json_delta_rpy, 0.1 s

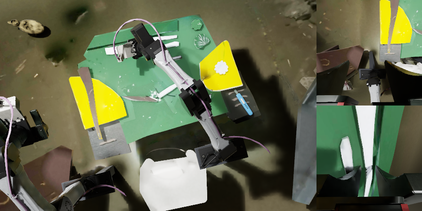R 572 -85 26, 43 31 -85, 89 3 46, 34. L 272 358 318, 48 0 -88, 1 -100 0, 86. Camera 163 -63 1210, 9 -2 -100, -25 -97 -1

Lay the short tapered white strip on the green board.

{"right": {"position": {"x": -24.8, "y": -6.3, "z": 3.2}, "rotation": {"roll": -2.0, "pitch": 2.2, "yaw": 1.1}}, "left": {"grip": 1.00}}
